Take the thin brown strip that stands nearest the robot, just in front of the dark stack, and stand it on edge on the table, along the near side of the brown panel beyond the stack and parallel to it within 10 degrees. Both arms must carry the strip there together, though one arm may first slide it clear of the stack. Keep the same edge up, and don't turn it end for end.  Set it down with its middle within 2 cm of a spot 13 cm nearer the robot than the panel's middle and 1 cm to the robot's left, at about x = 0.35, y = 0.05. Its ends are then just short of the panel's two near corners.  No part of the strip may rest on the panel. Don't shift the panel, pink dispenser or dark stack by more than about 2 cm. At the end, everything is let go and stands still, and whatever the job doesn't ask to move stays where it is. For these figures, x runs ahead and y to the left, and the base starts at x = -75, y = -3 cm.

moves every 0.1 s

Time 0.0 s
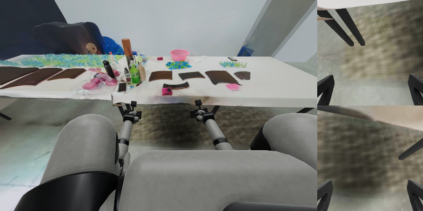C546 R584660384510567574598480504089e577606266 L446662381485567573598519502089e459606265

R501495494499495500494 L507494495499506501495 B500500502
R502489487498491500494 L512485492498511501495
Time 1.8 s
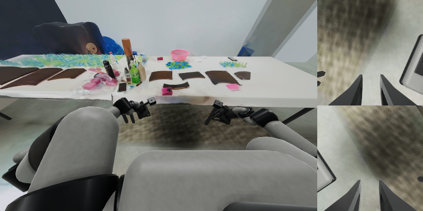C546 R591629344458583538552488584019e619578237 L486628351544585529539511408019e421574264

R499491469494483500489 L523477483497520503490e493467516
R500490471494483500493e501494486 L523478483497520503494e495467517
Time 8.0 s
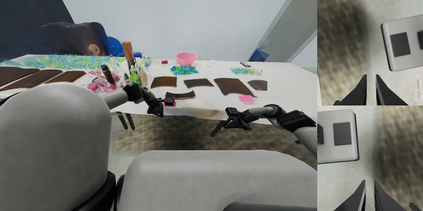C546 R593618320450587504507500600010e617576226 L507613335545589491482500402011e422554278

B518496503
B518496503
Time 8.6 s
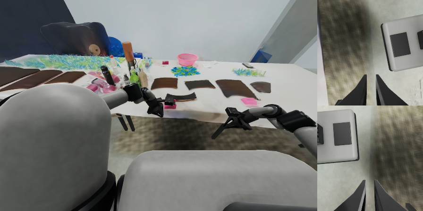C546 R593618320450587504507500600010e618576226 L507613335545589491482500402011e422554278

B518496503
B518496503
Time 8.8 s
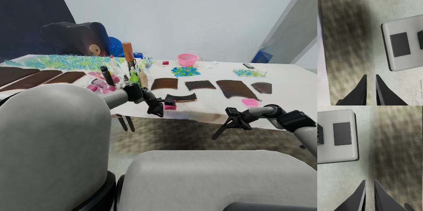C546 R593618320450587504507500600010e618576226 L507613335545589491482500402011e422554278

B518496504
B518495504
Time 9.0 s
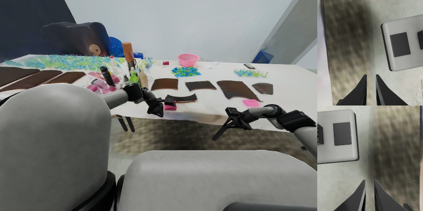C546 R593618320450587504507500600010e618576226 L507613335545589491482500402011e422554278

B519495504
B519495503
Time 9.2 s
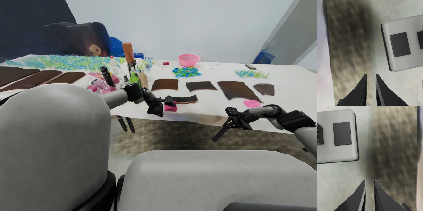C546 R593618320450587504507500600010e618576226 L507613335545589491482500402011e422554278

B519495503
B519495503
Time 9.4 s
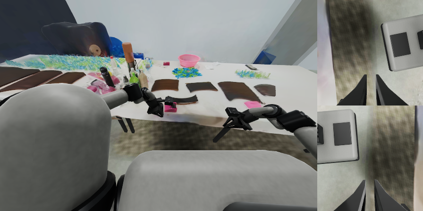C546 R593618320450587504507500600010e618576226 L507613335545589491482500402011e422554278

B518495504
B518496504
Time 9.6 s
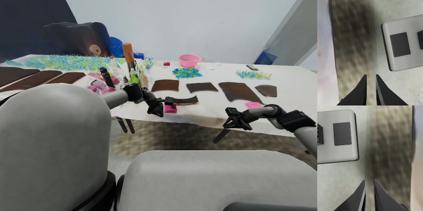C546 R593618320450587504507500600010e617576226 L507613335545589491482500402011e422554278

B518496503
B518496503
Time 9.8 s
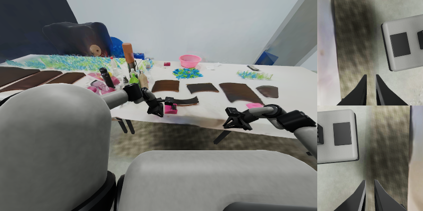C546 R593618320450587504507500600010e618576227 L507613335545589491482500402011e422554278

B519495504
B519495504
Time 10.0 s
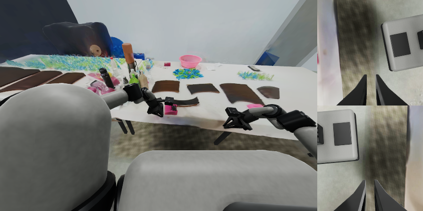C546 R593618320450587504507500600010e618576226 L507613335545589491482500402011e422554278

B519495503
B518495503
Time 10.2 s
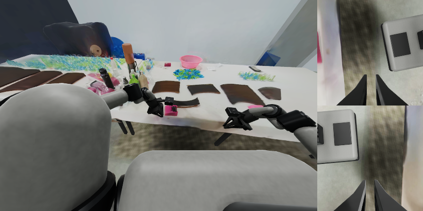C546 R593618320450587504507500600010e618576226 L507613335545589491482500402011e422554278

B518496503
B518496503
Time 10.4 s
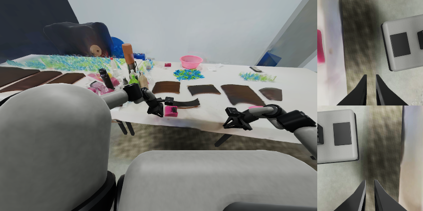C546 R593618320450587504507500600010e618576227 L507613335545589491482500402011e422554278

B518496504
B519495504
